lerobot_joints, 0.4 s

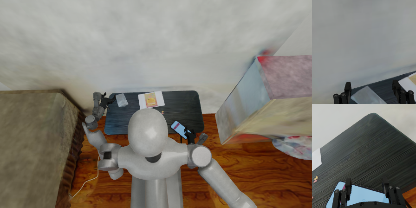R joints -71 39 -10 -132 45 -34 -24, 244 -262 63, 95 -7 -32, -21 -86 -46, 53. L joints 4 11 -31 -126 -2 49 -47, 461 324 226, 93 -25 -26, -26 -97 3, 70. Camera -146 -24 1228, 47 1 -88, -1 -100 -2
{"right_j1.pos": -70.6, "right_j2.pos": 38.6, "right_j3.pos": -9.7, "right_j4.pos": -132.4, "right_j5.pos": 44.8, "right_j6.pos": -33.8, "right_j7.pos": -24.1, "right_grip.pos": 75, "left_j1.pos": 3.6, "left_j2.pos": 10.8, "left_j3.pos": -30.7, "left_j4.pos": -125.8, "left_j5.pos": -1.8, "left_j6.pos": 49.4, "left_j7.pos": -47.4, "left_grip.pos": 100}

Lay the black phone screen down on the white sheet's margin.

{"right_j1.pos": -85.9, "right_j2.pos": 56.8, "right_j3.pos": 3.5, "right_j4.pos": -120.8, "right_j5.pos": 92.9, "right_j6.pos": -41.7, "right_j7.pos": 29.5, "right_grip.pos": 61, "left_j1.pos": 3.6, "left_j2.pos": 10.8, "left_j3.pos": -30.7, "left_j4.pos": -125.8, "left_j5.pos": -1.8, "left_j6.pos": 49.4, "left_j7.pos": -47.4, "left_grip.pos": 100}
